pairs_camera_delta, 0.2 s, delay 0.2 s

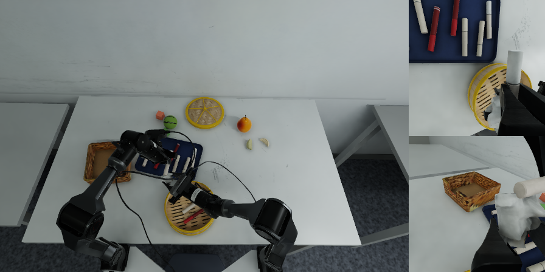R -140 172 936, -80 -33 51, 55 -74 38, 44. L -144 97 915, 33 38 86, 94 -1 -35, 14. Camera 1045, 2 -54 -84

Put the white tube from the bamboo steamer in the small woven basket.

R: position x=+6 y=-43 z=+13 rotation rx=+0.8 ry=-1.2 rz=+0.5 grip=-5 | L: position x=+0 y=-1 z=+0 rotation rx=+0.2 ry=+0.0 rz=-0.1 grip=-14
